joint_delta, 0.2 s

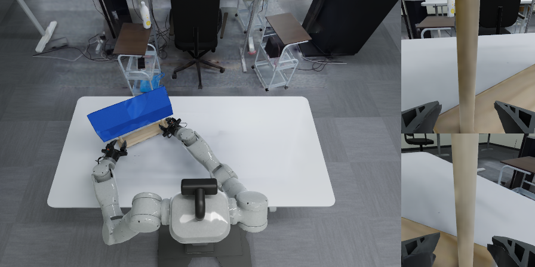R joints -49 -103 52 -43 10 10 11, 601 221 66, 64 68 -34, 74 -67 4, 50. L joints 103 -54 -114 -83 -27 11 -33, 471 476 66, 93 -13 -34, -15 -99 -1, 49. Camera -147 -1 1336, 47 -1 -88, -1 -100 0

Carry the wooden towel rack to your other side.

R512489502528502488500499 L491501507506502500503499
